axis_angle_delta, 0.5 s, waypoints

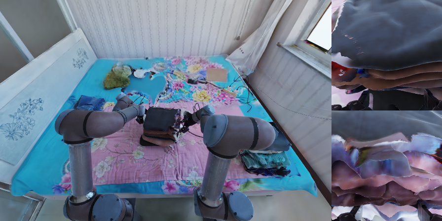R 558 -84 80, 14 59 -79, 97 -23 0, 88. L 641 185 75, -13 -60 -79, -98 21 0, 88. Camera -113 25 985, 69 0 -72, -2 -100 -2

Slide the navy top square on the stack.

right position: -6.5 1.0 0.2; rotation: 0.01 0.00 -1.00 15.4
left position: 0.3 -2.6 0.0; rotation: -0.02 0.02 -1.00 15.7
